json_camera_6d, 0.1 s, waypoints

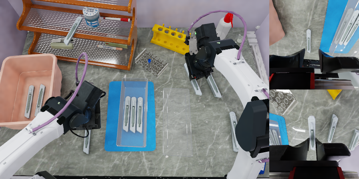R 235 -52 845, -8 11 99, 97 -24 10, 22. L -167 128 770, -2 9 100, 100 -4 2, 53. Camera 845, -3 -42 -91
{"right": {"position": [0.235, -0.052, 0.845], "rotation": [-0.246, -0.965, 0.088, 0.966, -0.237, 0.102], "gripper": 0.022}, "left": {"position": [-0.167, 0.128, 0.770], "rotation": [-0.044, -0.995, 0.091, 0.999, -0.043, 0.022], "gripper": 0.053}}

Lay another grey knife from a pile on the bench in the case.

{"right": {"position": [0.148, -0.013, 0.810], "rotation": [-0.144, -0.985, 0.092, 0.988, -0.138, 0.066], "gripper": 0.000}, "left": {"position": [-0.191, 0.166, 0.815], "rotation": [-0.007, -0.995, 0.095, 1.000, -0.009, -0.020], "gripper": 0.054}}
